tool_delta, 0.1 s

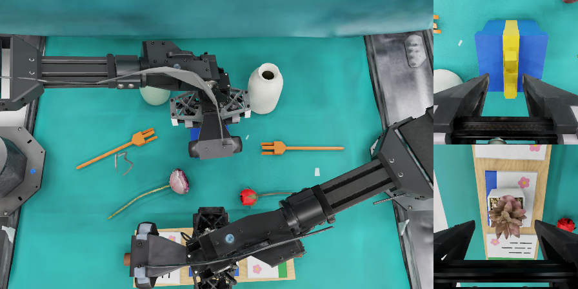R 2 677 25, -2 100 0, -3 0 100, 70. L 0 707 298, 3 100 1, -99 3 -11, 37. Camera 827, 1 94 33, 100 -2 0

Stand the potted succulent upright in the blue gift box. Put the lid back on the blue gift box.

R496502512499497499500 L499505514496500500499
